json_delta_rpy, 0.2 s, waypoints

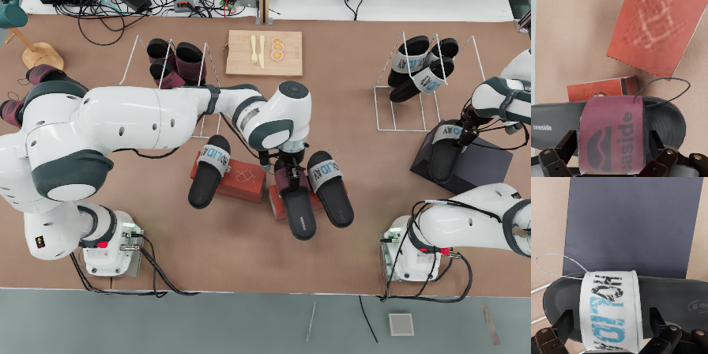R 322 -671 157, -13 5 -99, -92 36 14, 89. L 145 -90 189, -27 -4 -96, 95 14 -28, 88. Camera -167 -11 1108, 33 0 -95, 1 -100 1

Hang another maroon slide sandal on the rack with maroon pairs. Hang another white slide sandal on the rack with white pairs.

{"right": {"position": {"x": 2.0, "y": -0.4, "z": -6.5}, "rotation": {"roll": 0.0, "pitch": 0.8, "yaw": 0.8}, "grip": 0.53}, "left": {"position": {"x": -1.6, "y": -1.8, "z": -4.5}, "rotation": {"roll": -0.1, "pitch": 0.0, "yaw": 0.2}, "grip": 0.52}}
